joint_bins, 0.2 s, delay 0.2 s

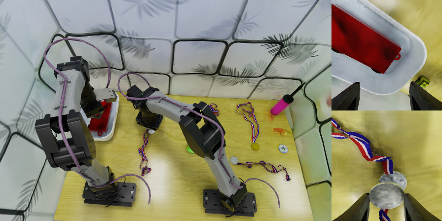R joints 50 130 101 -59 0 67, 284 106 40, 2 2 -100, -30 -95 -3, 35. L joints 18 95 79 -75 0 73, 278 319 159, -1 0 -100, -82 -57 1, 52. Camera -96 20 879, 49 2 -87, 7 -100 2

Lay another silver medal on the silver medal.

128 128 127 129 127 128 87 128 128 128 128 128 128 150
